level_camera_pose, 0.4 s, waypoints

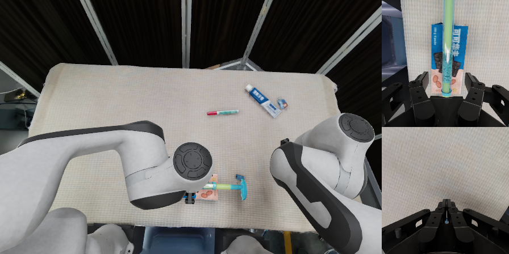R 342 706 149, 1 100 0, 37 0 -93, 1. L 14 688 77, 1 100 0, 3 0 100, 60. Camera 863, 2 93 36, 100 -2 0
R585677287501600500537500407001 L503672269501600500503500600060

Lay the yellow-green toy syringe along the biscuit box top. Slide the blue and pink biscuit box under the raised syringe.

done
